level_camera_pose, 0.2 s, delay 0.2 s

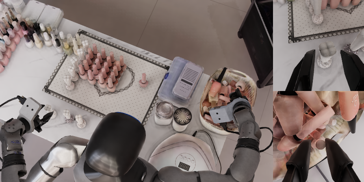R 320 1224 462, 2 76 65, -42 -59 69, 20. L -297 1243 423, 49 58 65, 80 0 -60, 35. Camera 1320, 0 93 37, 100 0 0
R580806365502576565458441569020 L426811356549558565580500440035

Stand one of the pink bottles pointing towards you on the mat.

R580806366502576565457442569000 L421799349550556566579501439035
